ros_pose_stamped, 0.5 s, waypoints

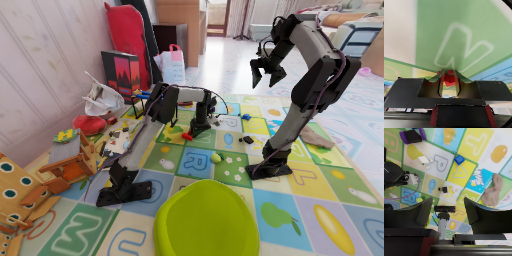R 278 -347 294, 45 3 -89, 1 -100 -3, 87. L 289 -19 13, 0 1 -100, -99 -10 0, 29. Camera -300 100 550, 76 -14 -63, -17 -98 0
right_pose: {position: {x: 0.2784, y: -0.3472, z: 0.2944}, orientation: {x: -0.972, y: -0.003, z: -0.233, w: 0.016}}
right_gripper: {position: 0.0866}
left_pose: {position: {x: 0.2893, y: -0.0189, z: 0.0130}, orientation: {x: -0.743, y: 0.669, z: 0.001, w: 0.004}}
left_gripper: {position: 0.0287}

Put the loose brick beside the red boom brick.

right_pose: {position: {x: 0.2785, y: -0.3471, z: 0.2946}, orientation: {x: -0.972, y: -0.003, z: -0.233, w: 0.016}}
right_gripper: {position: 0.0867}
left_pose: {position: {x: 0.2861, y: -0.0163, z: 0.0169}, orientation: {x: -0.742, y: 0.671, z: 0.010, w: 0.002}}
left_gripper: {position: 0.0294}
